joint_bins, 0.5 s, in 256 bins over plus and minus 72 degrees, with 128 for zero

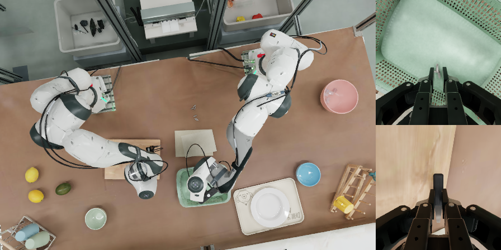R joints 24 26 8 -117 17 113 113, 343 -220 63, -57 4 -82, -82 2 58, 12. L joints -42 50 -2 -73 13 124 -79, 576 28 83, 16 10 -98, 47 -88 -1, 16. Camera 344 -4 1380, -7 1 -100, 18 98 0

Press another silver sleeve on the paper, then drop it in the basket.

128 128 128 128 128 128 128 0 109 105 139 90 148 147 116 45
